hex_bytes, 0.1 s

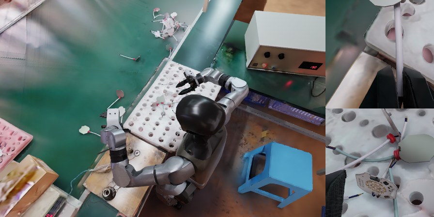R 85 846 625, -87 41 -26, -19 20 96, 52. L -193 803 401, 4 77 64, 100 -7 2, 4. Camera 983, 0 86 52, 100 0 0

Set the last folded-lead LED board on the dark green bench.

7F77FE8378177A77F96EB7BC7B57C683580D7C0FE2
